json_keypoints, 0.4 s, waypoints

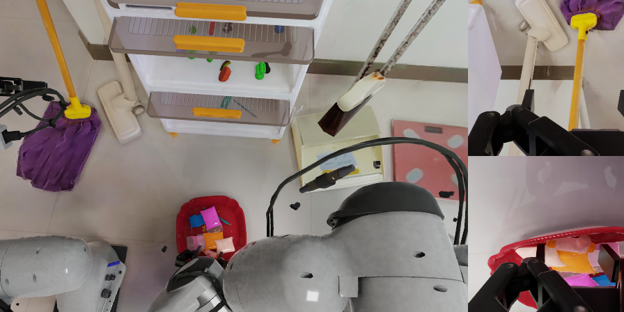R 59 50 24, 45 -16 -88, 20 98 -8, 61. L 349 440 404, 50 2 -86, 0 100 2, 89. Camera 30 -22 969, 33 2 -94, 7 -100 0
{"right": {"points": [5.2, 70.2, 129.3, 51.3, 10.7, 27.4, 67.5, 90.1, 20.8]}, "left": {"points": [288.8, 438.4, 507.8, 349.2, 494.5, 405.1, 349.6, 386.0, 403.4]}}

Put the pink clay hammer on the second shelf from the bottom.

{"right": {"points": [8.0, 67.4, 122.9, 53.1, 9.2, 19.8, 69.6, 88.5, 14.2]}, "left": {"points": [288.8, 438.3, 507.8, 349.2, 494.6, 405.0, 349.6, 385.8, 403.3]}}
